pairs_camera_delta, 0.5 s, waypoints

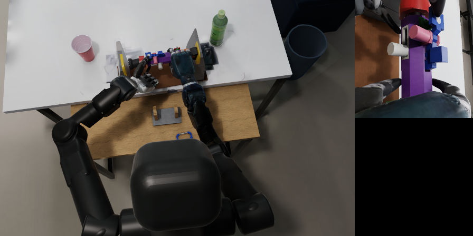R -31 -237 1165, -57 -30 76, -12 -89 -44, 41, tips -20 93 158, -25 154 172, -25 101 110, -42 106 103, -57 111 98. L -113 -219 1146, 35 -89 29, 0 31 95, 69, tips 7 82 167, 2 159 184, 26 102 112, 42 102 104, 58 110 101. Camera 1219, -1 -33 -95

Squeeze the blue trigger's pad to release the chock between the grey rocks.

R: position x=+0 y=+0 z=+0 rotation rx=+0.0 ry=+0.2 rz=+0.5 grip=-41 thumb thumb_x=+0 thumb_y=+0 thumb_z=+0 | L: position x=+4 y=-11 z=+4 rotation rx=+0.0 ry=-0.1 rz=-0.4 grip=+6 thumb thumb_x=+0 thumb_y=+0 thumb_z=+0
